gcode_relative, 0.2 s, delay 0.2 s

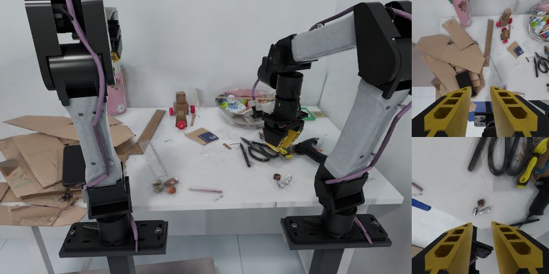R 207 -158 105, 0 0 -100, 58 -81 0, 29. L 282 274 316, 48 0 -88, -2 -100 -1, 30. Camera -477 65 509, 88 -4 -48, -4 -100 0

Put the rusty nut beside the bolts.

T1 G91 G1 X-0.5 Y-0.4 Z-0.3 A0.0 B0.0 C0.0 S30.2
